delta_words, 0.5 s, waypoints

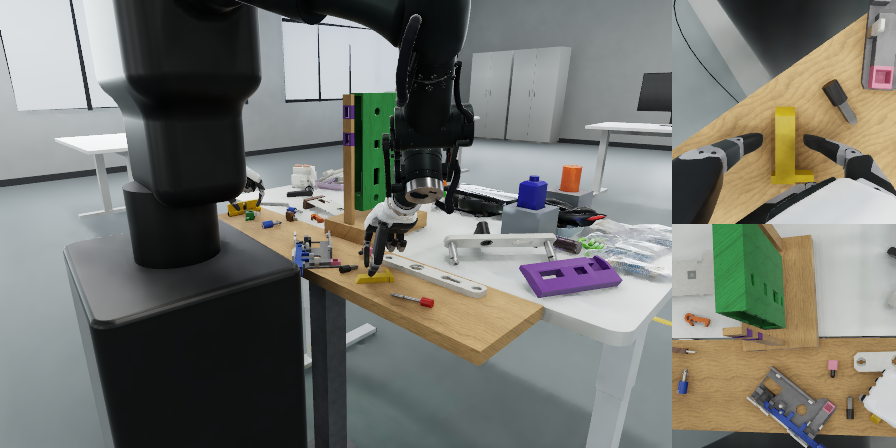R 55 317 736, -25 97 -3, -12 0 99, 33, tips -3 109 204, -4 163 211, -13 120 143, -34 125 145, -52 130 146. L -247 304 1156, 15 97 -21, 83 -1 55, 49, tips 10 100 208, 12 169 214, 20 120 144, 41 126 145, 59 131 145. Camera 348, 0 30 95, 100 1 0

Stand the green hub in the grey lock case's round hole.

R right 0 tipaway 0 open 6t500500500i500500500 L right 2 down 20 near 2 tipaway 0 close 4i500501500
